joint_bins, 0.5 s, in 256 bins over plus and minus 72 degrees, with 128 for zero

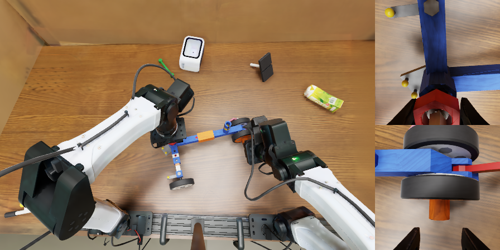R joints 18 65 28 -25 -2 5, 248 -169 80, 47 17 -87, 26 -96 -5, 37. L joints -32 97 71 -64 -1 -42, 252 94 114, -1 1 -100, 16 -99 -1, 35. Camera 42 6 748, 38 5 -92, 2 -100 -5

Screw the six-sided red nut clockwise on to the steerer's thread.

128 128 128 128 128 128 96 128 128 128 128 128 229 86
